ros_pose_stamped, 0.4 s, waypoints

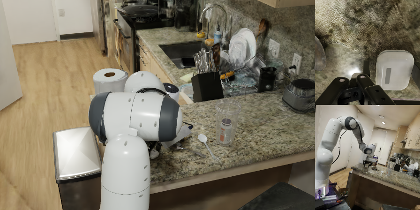R 590 66 16, 14 22 -97, -84 55 0, 58. Camera -545 -202 912, 85 19 -50, 21 -98 0
pose: {position: {x: 0.5896, y: 0.0660, z: 0.0163}, orientation: {x: -0.471, y: 0.872, z: 0.063, w: 0.113}}
gripper: {position: 0.0578}

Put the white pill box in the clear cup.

pose: {position: {x: 0.5881, y: 0.0650, z: 0.0251}, orientation: {x: -0.471, y: 0.873, z: 0.063, w: 0.113}}
gripper: {position: 0.0043}
